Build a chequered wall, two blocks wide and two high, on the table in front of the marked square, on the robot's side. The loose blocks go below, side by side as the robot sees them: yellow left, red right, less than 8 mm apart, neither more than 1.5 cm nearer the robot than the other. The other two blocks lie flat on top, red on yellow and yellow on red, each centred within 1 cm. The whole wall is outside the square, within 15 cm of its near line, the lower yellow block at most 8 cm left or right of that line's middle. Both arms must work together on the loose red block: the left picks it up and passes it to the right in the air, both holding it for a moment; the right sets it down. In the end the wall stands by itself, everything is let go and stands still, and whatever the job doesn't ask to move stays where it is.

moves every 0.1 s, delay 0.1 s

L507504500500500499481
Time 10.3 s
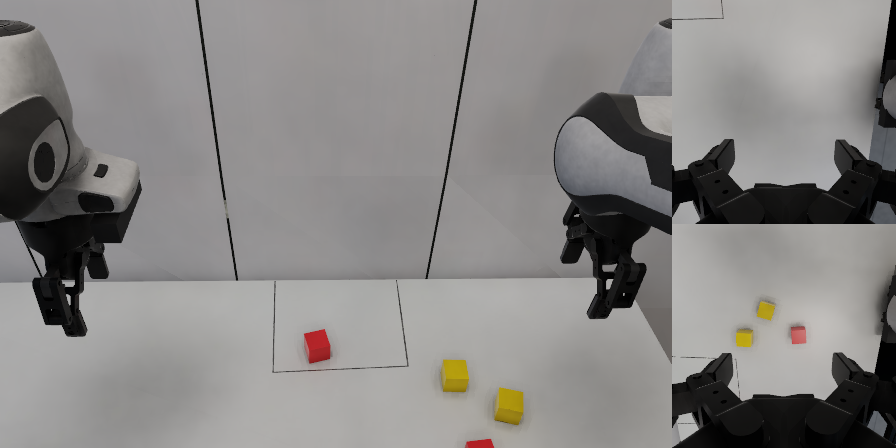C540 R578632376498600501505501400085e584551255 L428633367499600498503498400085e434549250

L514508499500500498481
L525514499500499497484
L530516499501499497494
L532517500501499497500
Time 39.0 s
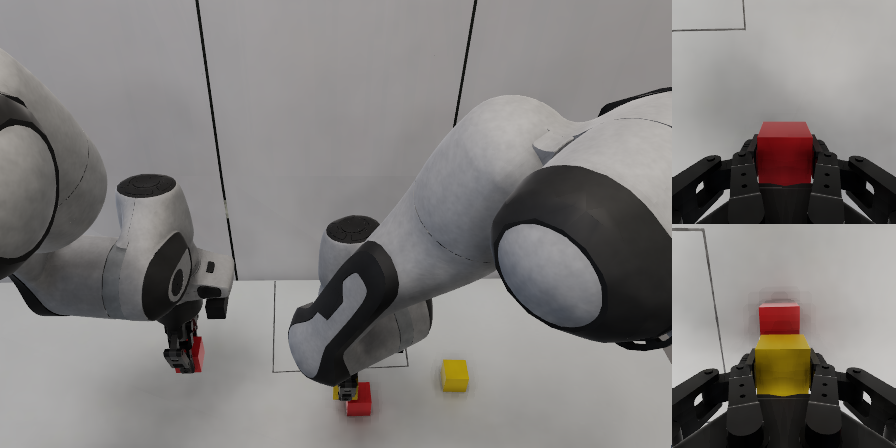C540 R506704390500600499502499400038e549557325 L445691391500600499504499400037e436545312

R493499501
R492500500
R493500500
R493500501500499500490
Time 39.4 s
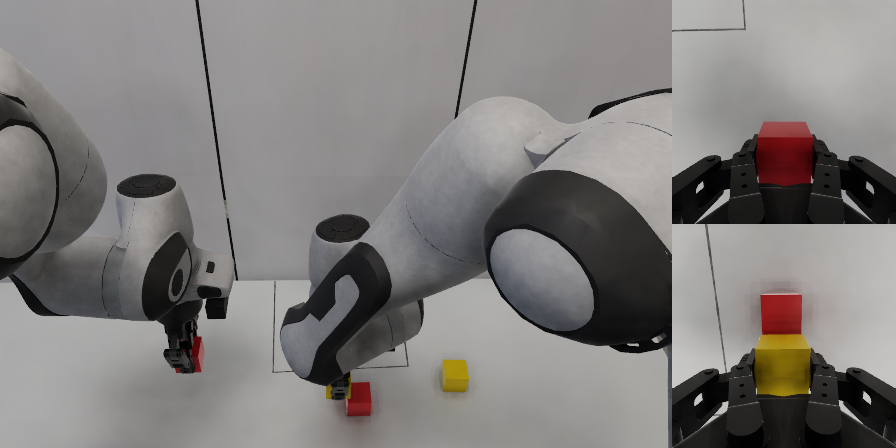C540 R503704390500600499503499400038e548558325 L445691391500600499504499400037e436545312

R495500501
R497500500
hold
hold
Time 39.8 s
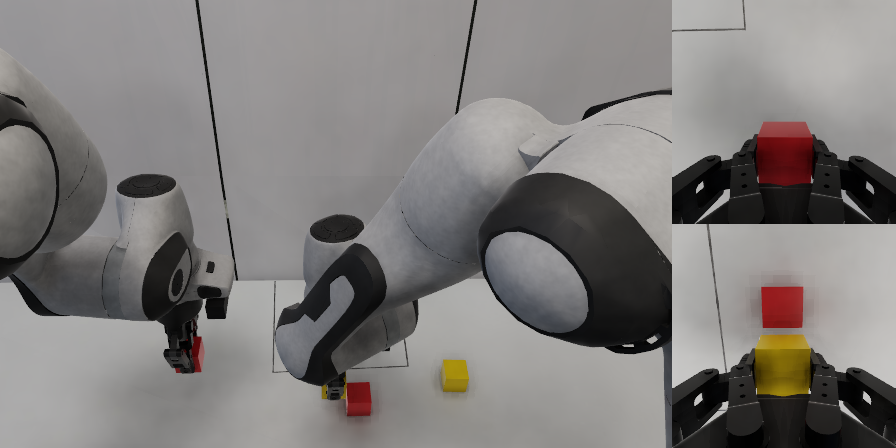C540 R502704390500600499504499400038e547558326 L445691391500600499504499400037e436545312

hold
R500505500
R500511500
R499521501
R499526501
R499524501
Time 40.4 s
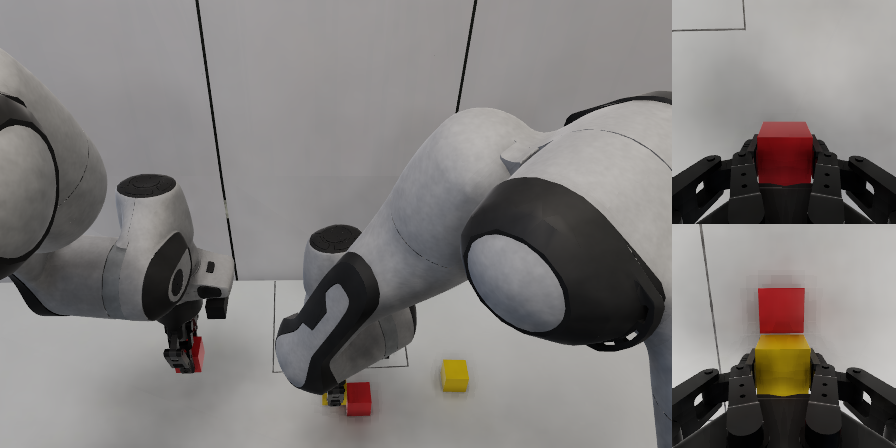C540 R502710390501600499504499400038e545561328 L445691391500600499504499400037e436545312

R499519501
R498511501
R498507501
R499503500500500500529
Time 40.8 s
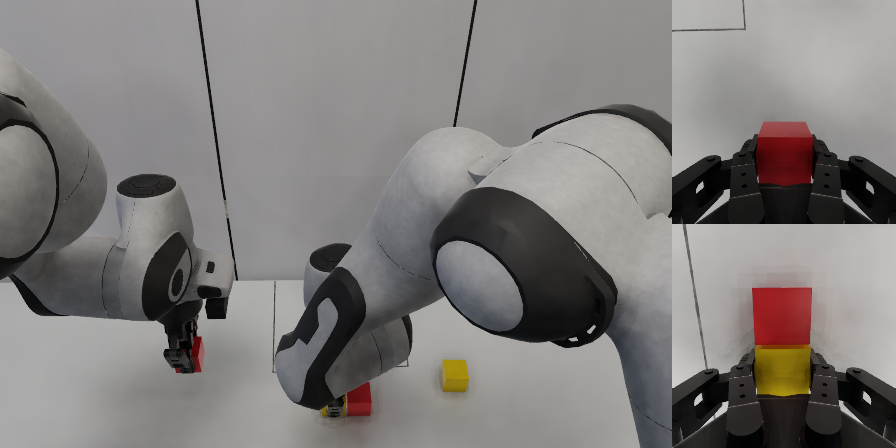C540 R502717390501600499504499400038e542565332 L445691391500600499504499400037e436545312

R500501500500500500529
R500501500500500500529
R500501500500500500520
R499492500500500500511 L508501500
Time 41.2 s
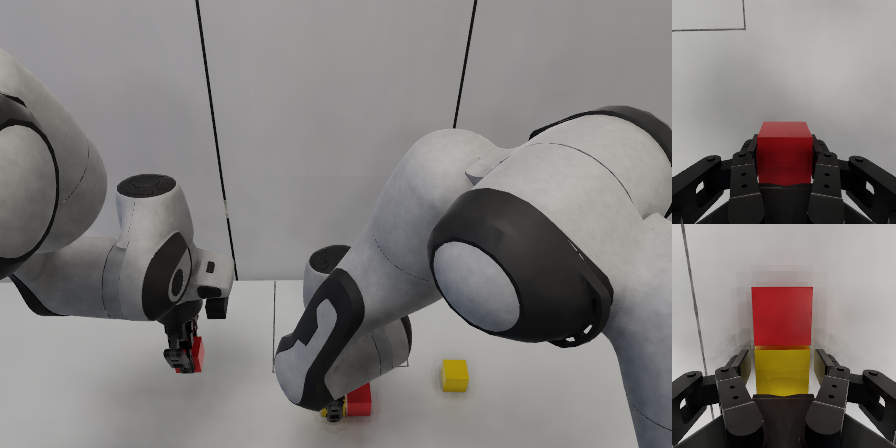C540 R502718390501600499504499400065e542565331 L445691391500600499504499400037e436545313

R499483501 L516501499
R502470500 L527502498
R505465499 L532502499
R516471501 L533503499
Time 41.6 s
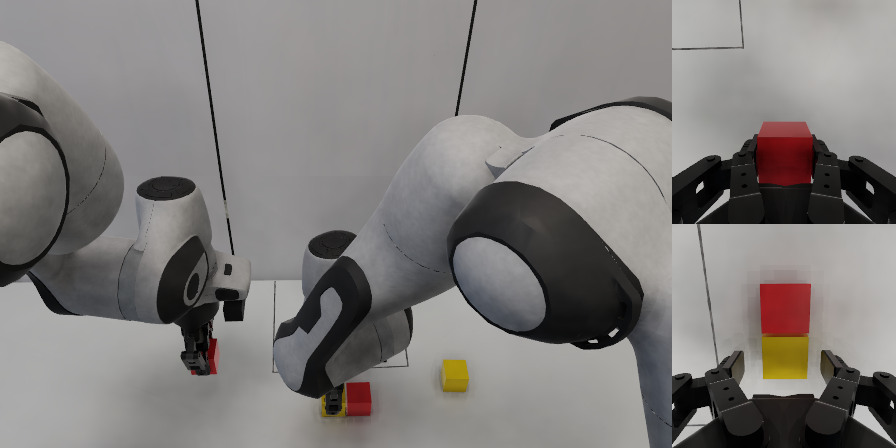C540 R502708390500600499504499400066e546561328 L454691391501600500503500400037e439545313

R525479503 L533503499
R535492506500501500500 L532502499
R536497507 L533502499
R535500507500501500500 L533502499
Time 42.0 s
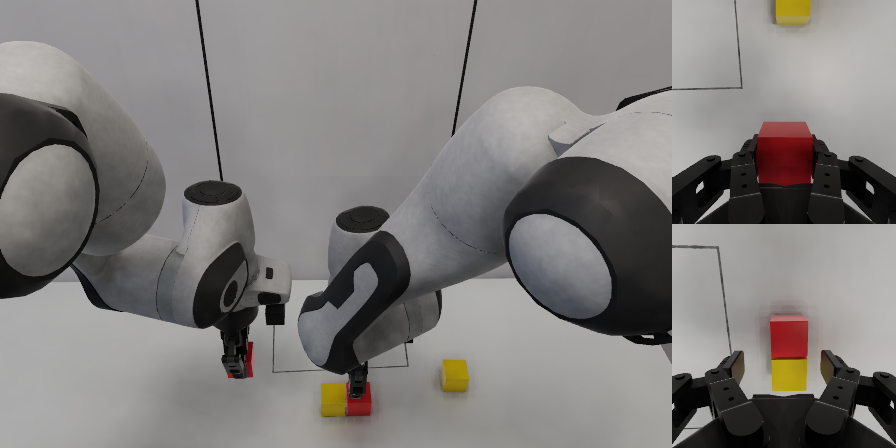C540 R512703393500600499503499400066e552556325 L467692390501600500503500400037e442546315

R533500506 L532503499
R533499505500501500500 L532502500
R535499506500502501500 L532502499
R535499506 L532502499
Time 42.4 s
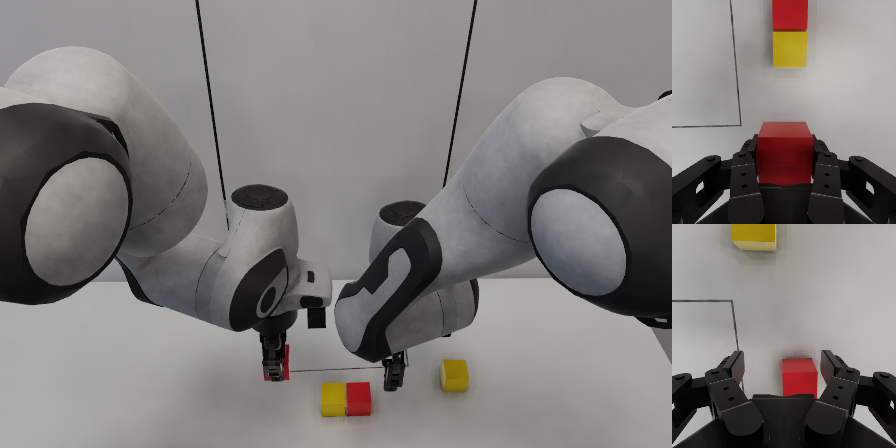C540 R529703396501600499501499400066e558554327 L483694390501600500503500400037e447548318

R534499506 L532502499
R533499506500501500500 L532502500
R531500505 L530502499
R520500504 L518501500
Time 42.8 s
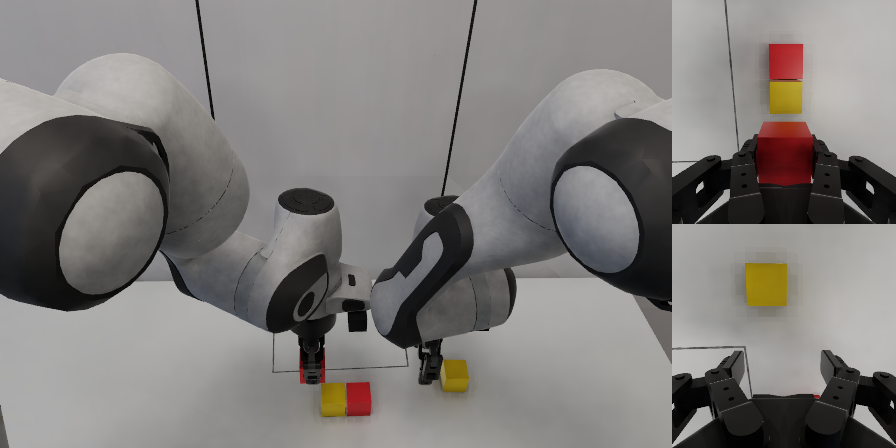C540 R541703399500600499499499400066e562553328 L495695389501600500503500400037e451550320

R515499502500501500500 L509500501
R513499502 L505499501
R517499503 L508500500
R516499502 L508500500
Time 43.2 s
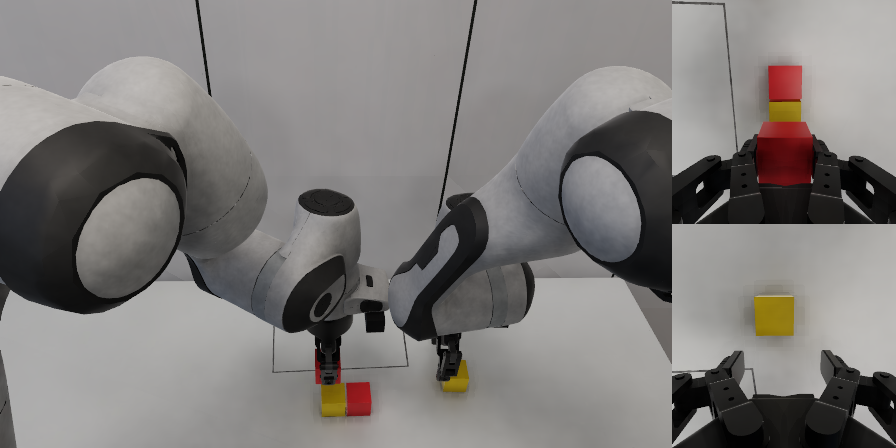C540 R548703401501600499498499400066e564553329 L500695389501600500503500400037e454551321

R508499501 L504500501
R506500500
R506500500
R509500501500501501500
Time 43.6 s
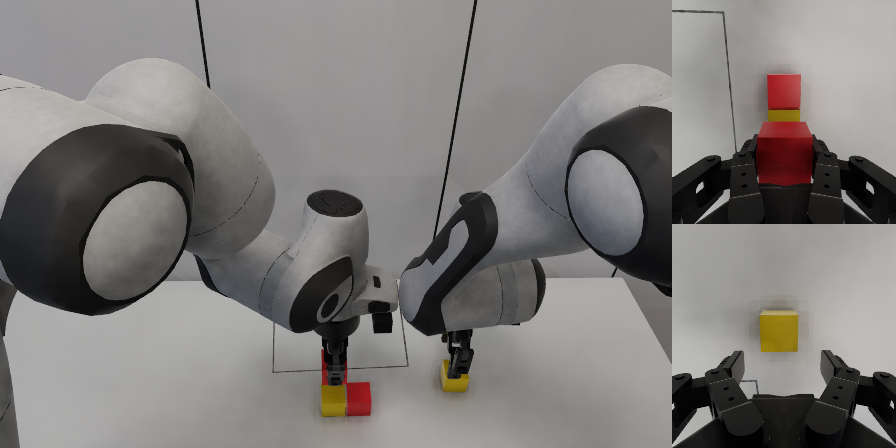C540 R552703402501600499498499400066e566553329 L502695389501600499503499400037e454552321

R508499501
R507499501
R505499500
R502500499
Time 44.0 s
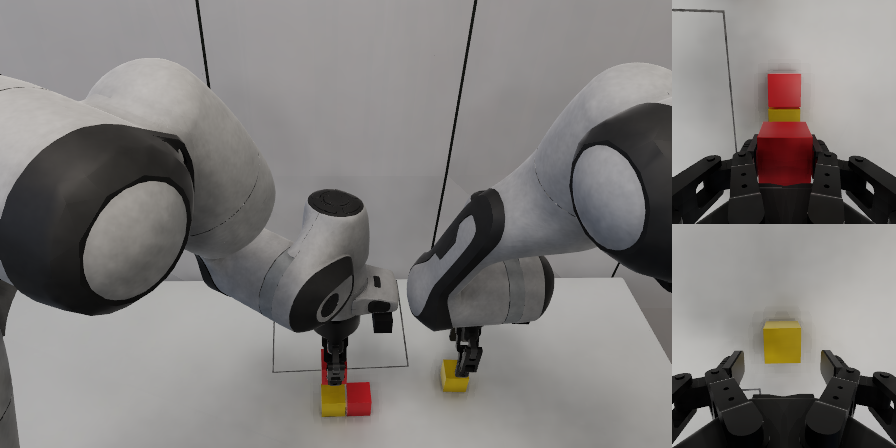C540 R555703403500600499497499400066e567553330 L502695389501600499504499400037e454552321

hold
hold
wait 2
R500507500 L500506500
R500515500 L499512500
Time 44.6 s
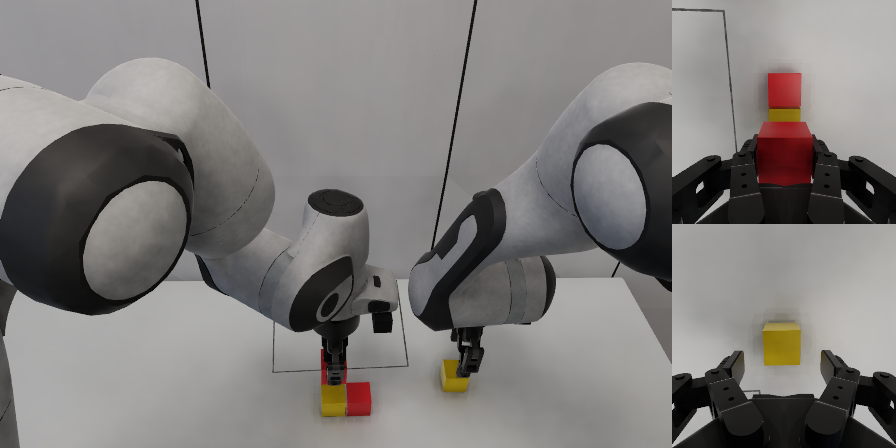C540 R556703402500600499497499400066e566554331 L502695389500600499504499400037e455553323

R500528501 L500521500
R500534502 L500526501
R499529502 L501524501
R500522502 L501519502
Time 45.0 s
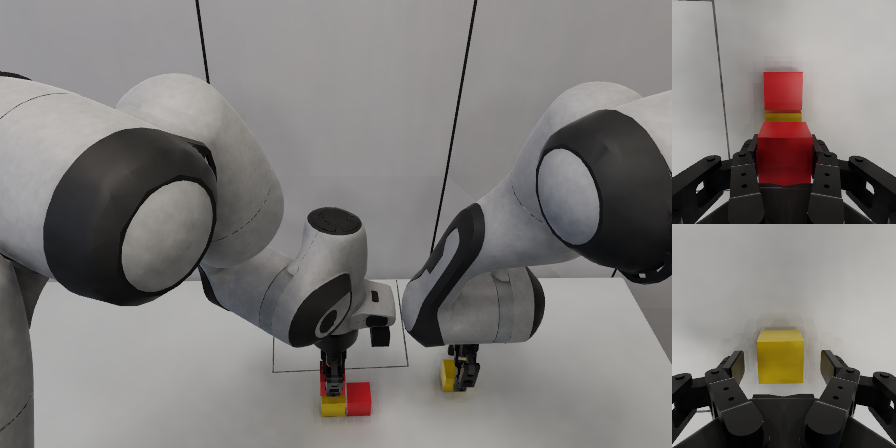C540 R556715402500600499497499400066e563559338 L501705389500600499504499400037e457556327

R499509502501500500460 L501511501
R500503501501500500460 L501507501
R499500500500500500460 L501504500501500501529
R499500499499500500460 L501502501501500501529
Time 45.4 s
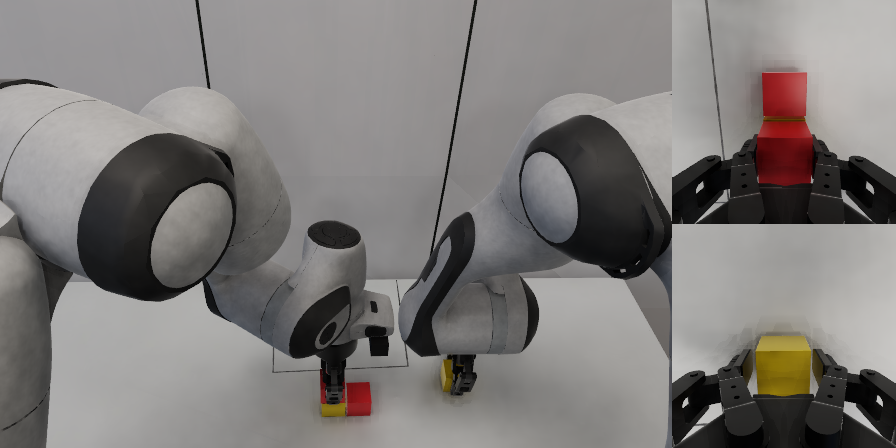C540 R556718403500600500497500400048e563562341 L502708389500600499504499400037e459558329

R500500500500500500460 L501501500501500500529
R500501500500500500463 L500501500500500500521
R500493500500500500463 L499492500500500500512
R500484500500500500463 L500484499
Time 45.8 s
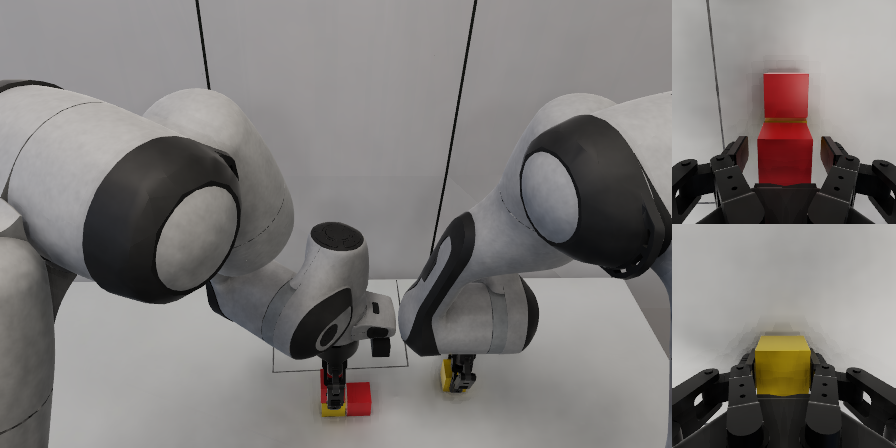C540 R556718403500600500497500400038e563561340 L502708389499600500504500400064e459558329

R499471500 L496471500
R499466498 L492467498
R490469495 L481472499
R482475493 L474480499
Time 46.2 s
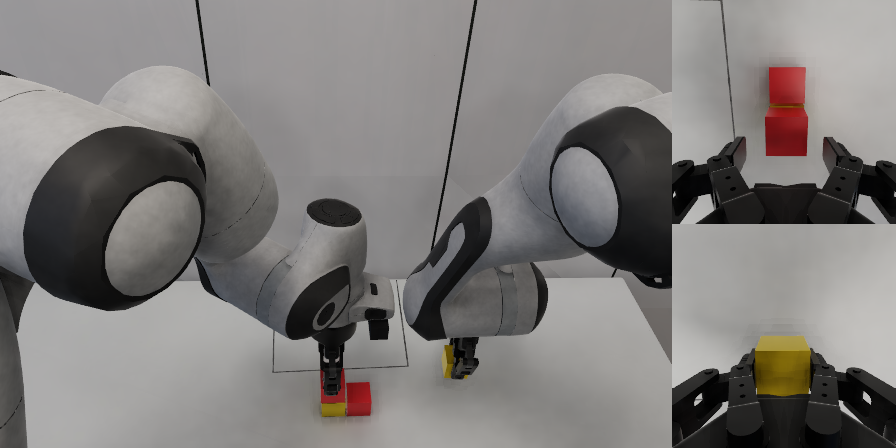C540 R554705402499600500497500400038e565555332 L498696390499600500504500400066e454552322

R472485491499499499490 L467488500
R470491491499498499490 L467490500
R470494492 L467491500
R470493493500499500490 L467491500
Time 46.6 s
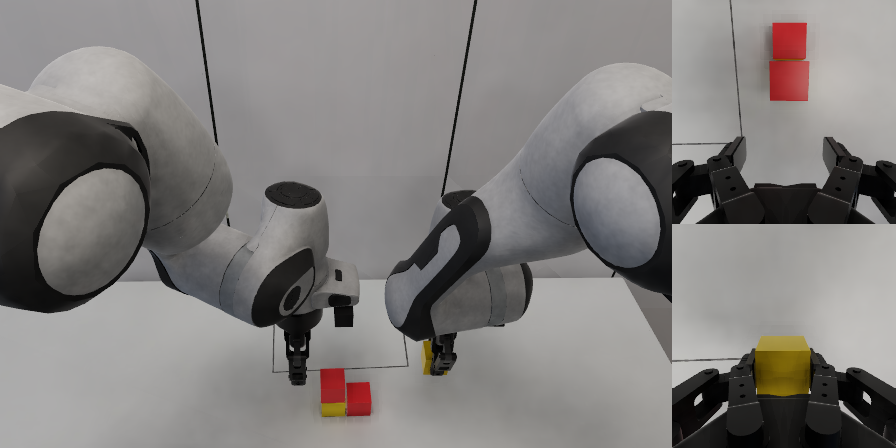C540 R543700399500600499499499400038e564552326 L486692390499600500504500400066e448548317

R469493492 L467491501
R469493492500498500490 L467491501
R469494492 L467491500
R469493492 L467491500
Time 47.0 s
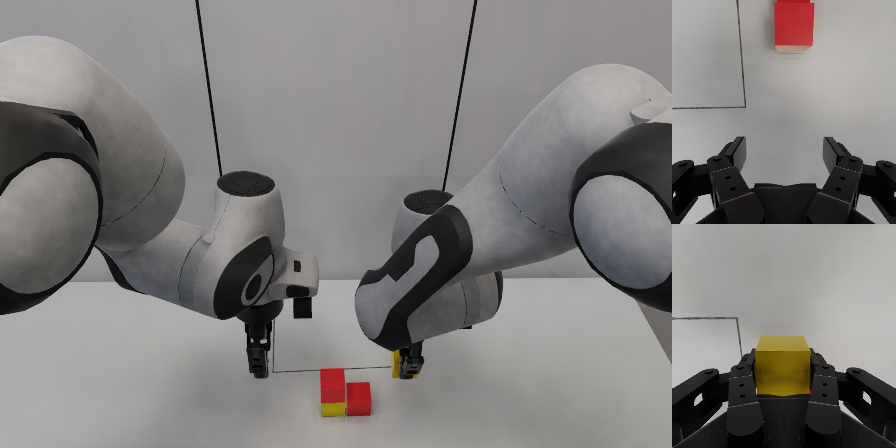C540 R528697395499600499502499400038e562551323 L470688391499600500504500400066e442545312

R469493492500499499490 L467490500
R471494493 L469491500
R482496495 L481495499
R491498498500499500490 L485496499
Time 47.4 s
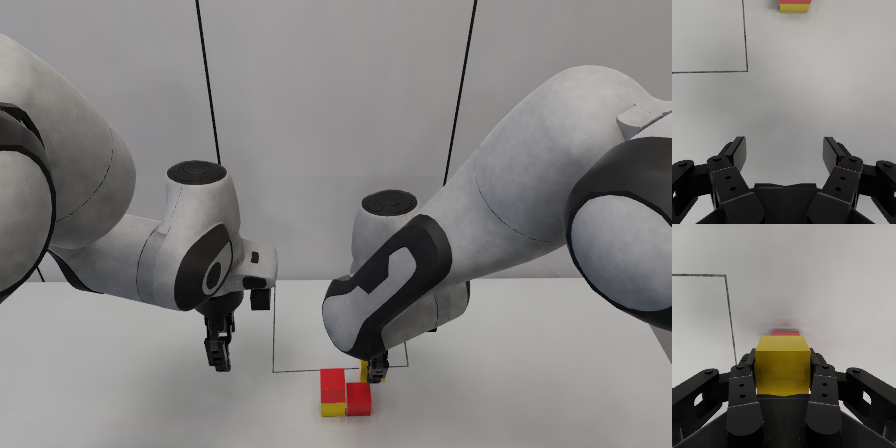C540 R517695391500600499503499400038e559551321 L459685391499600500504500400066e438544308

R495499499 L487496500
R492498499 L483495500
R492498499 L485496500
R495499499 L492498499
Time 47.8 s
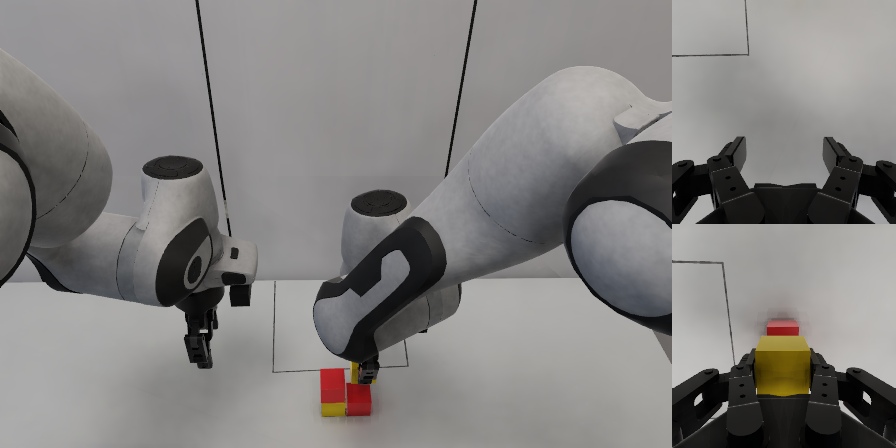C540 R513694390499600499504499400038e559551321 L452683391499600500504500400066e436543306

L494498500
L493497499
L492497499
L492497499
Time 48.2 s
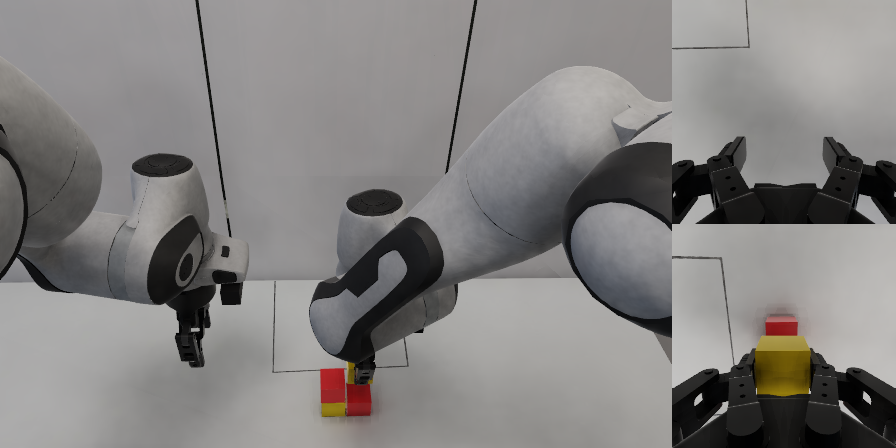C540 R513694390499600499504499400038e559551320 L449682391499600500504500400066e435543305

L493498500
L494498500
L497499499
hold
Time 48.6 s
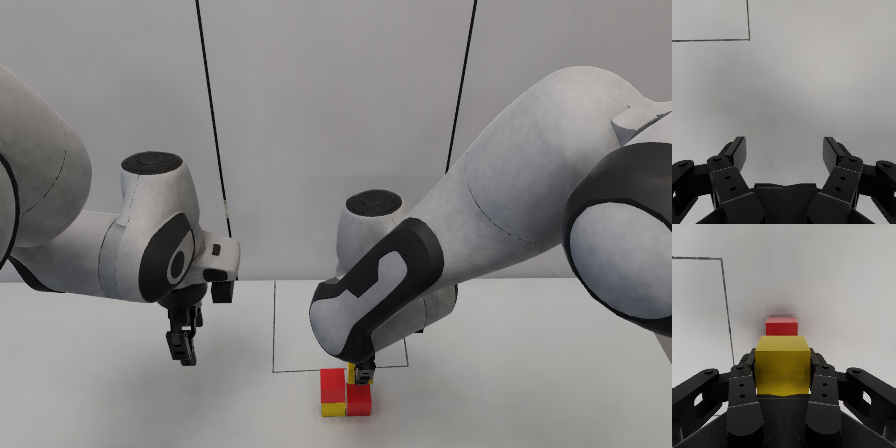C540 R513694390500600499504499400038e559551321 L447682391499600500504500400066e435543305

hold
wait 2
R500506500
R500512500
R500522501
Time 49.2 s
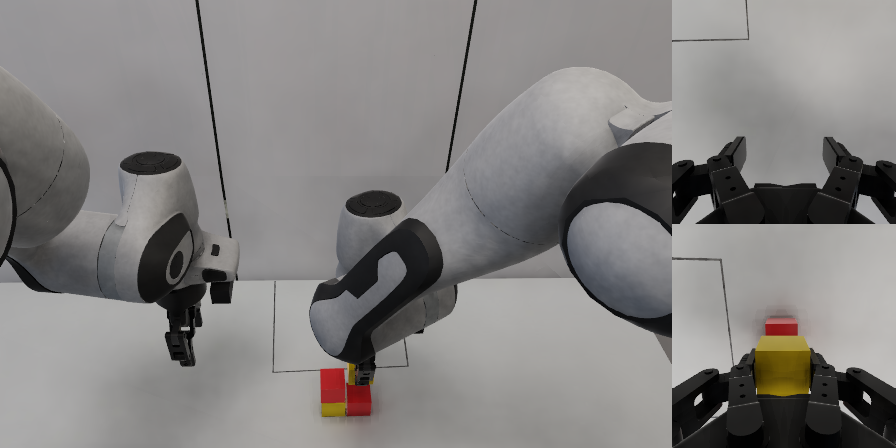C540 R513696390500600499504499400038e558552321 L447682391499600500504500400066e434542304

R499526501
R499524500
R498519500
R498511500
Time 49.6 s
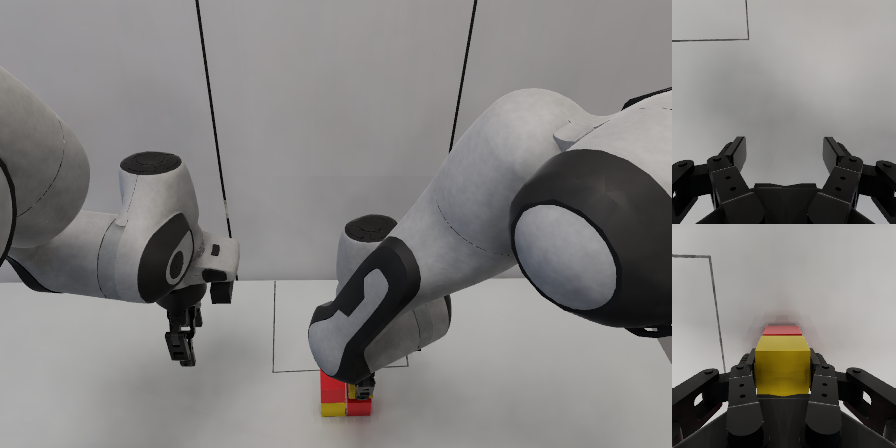C540 R513706390500600499504499400038e553556327 L447682391499600500504500400066e434542304

R498507501
R499503500500500500529
R499502499500500500529
R500502499500500500529
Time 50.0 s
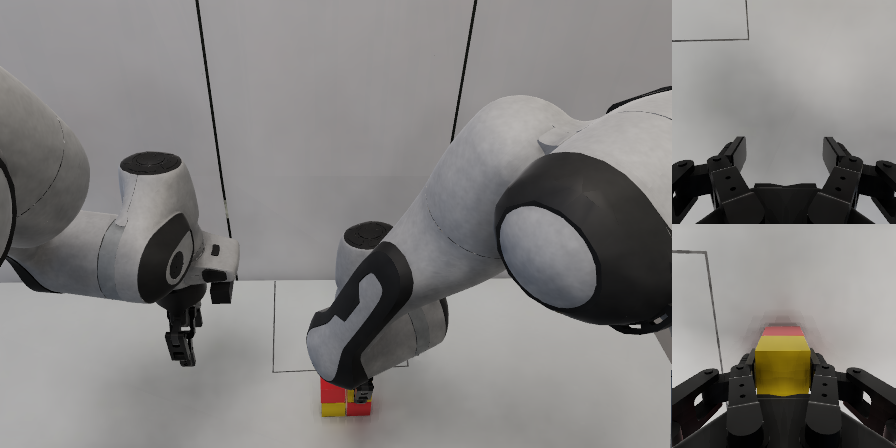C540 R513708390500600499504499400046e551558328 L447682391499600500504500400066e434542304

R500501500500500500520
R499492501500500500511
R500484500
R501472499
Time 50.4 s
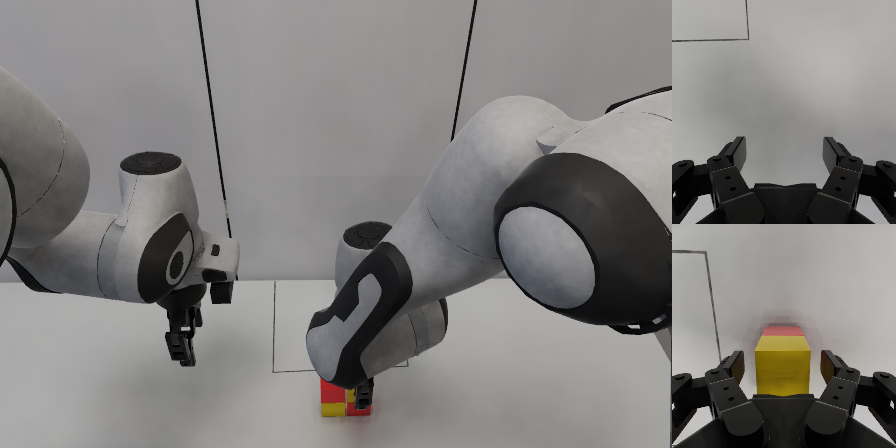C540 R513707391500600499504499400066e552557327 L447682391499600500504500400066e434542304

R504467498
R509467497
R513469497
R518472497
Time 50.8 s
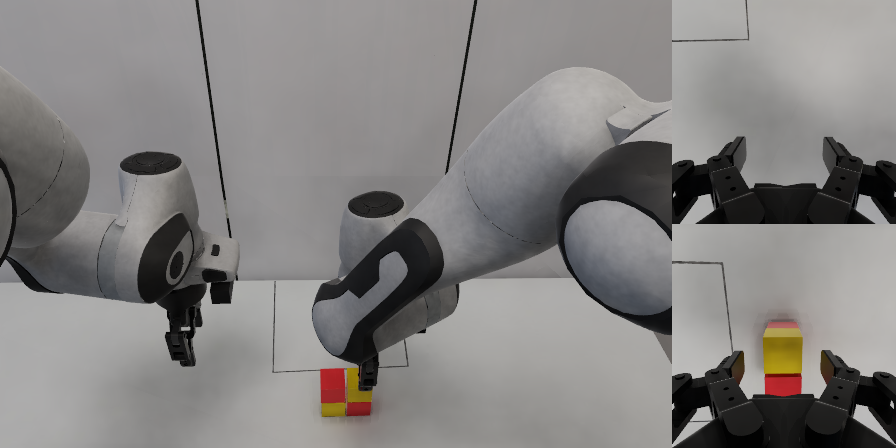C540 R515692391500600499504499400066e561550319 L447682391500600500504500400066e434542304

R521473497
R523474497
R522474496
R517478496
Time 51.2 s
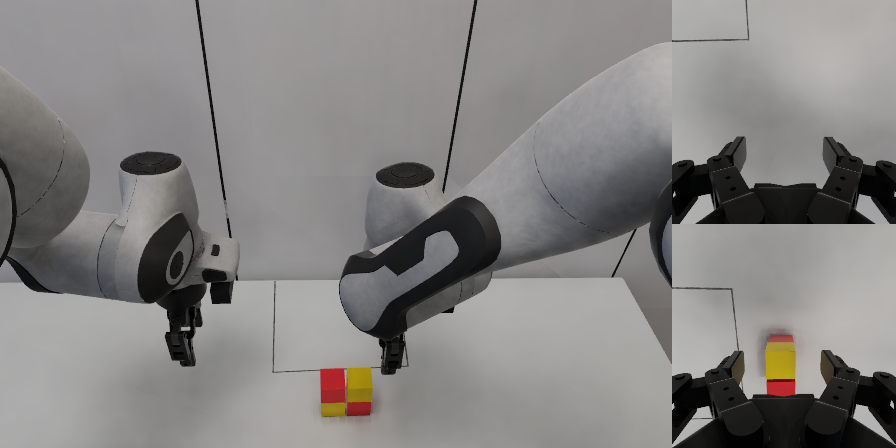C540 R524681390501600499503499400066e570546312 L447682391500600500504500400066e434542304

R513483497
R507493498
R502499499
hold
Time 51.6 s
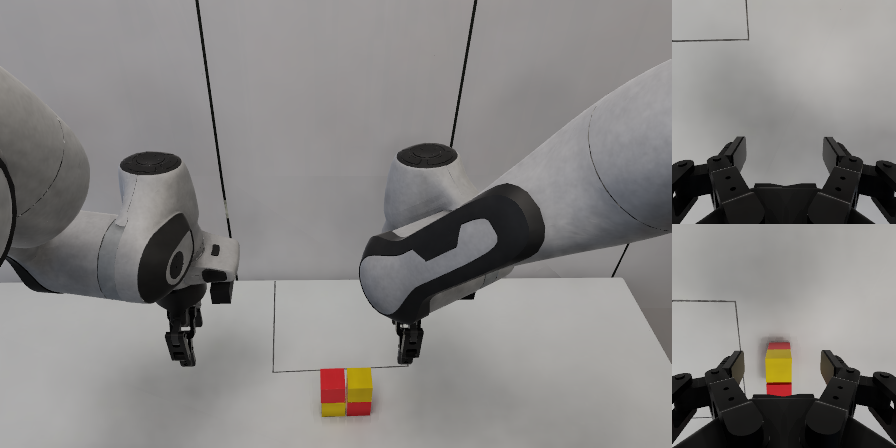C540 R528677390501600499503499400066e575544308 L447682391500600500504500400066e434542304

hold
hold
hold
hold
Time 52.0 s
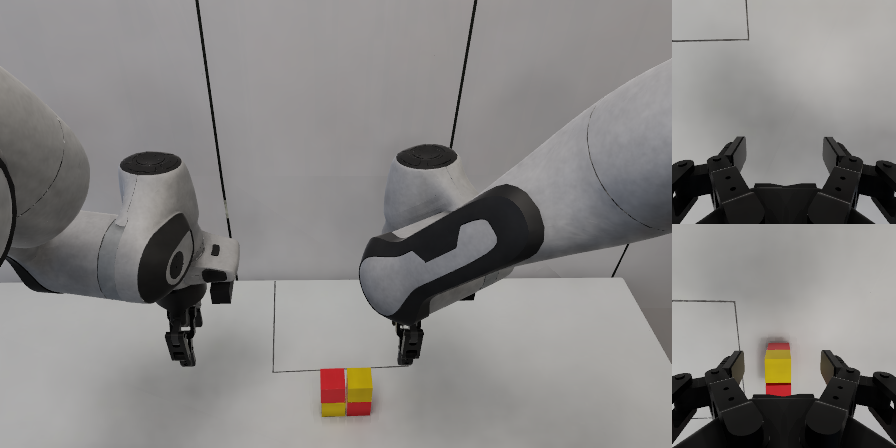C540 R527677390501600499504499400066e575544308 L447682391500600500504500400066e434542304

hold
hold
hold
hold
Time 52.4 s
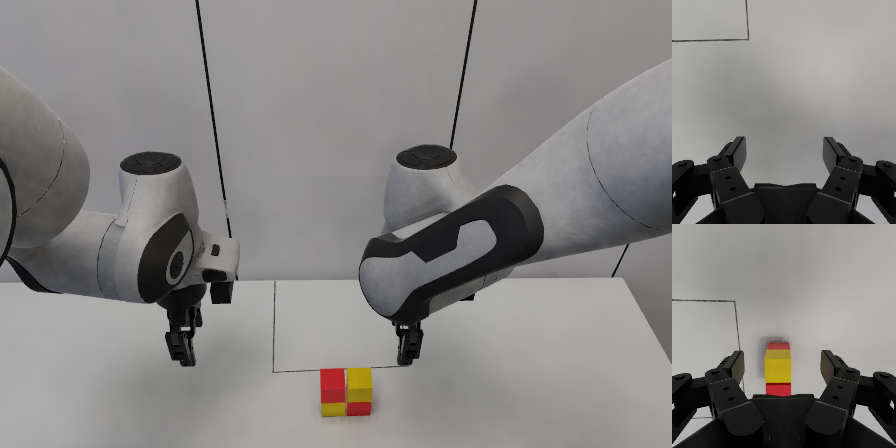C540 R527677390501600499504499400066e575544308 L447682391500600500504500400066e434542304

hold
hold
hold
hold
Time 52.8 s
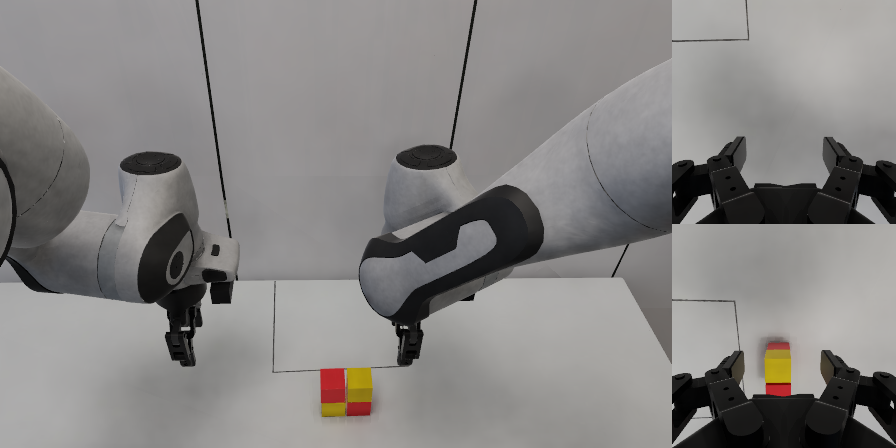C540 R527677390501600499504499400066e575544308 L447682391500600500504500400066e434542304

done
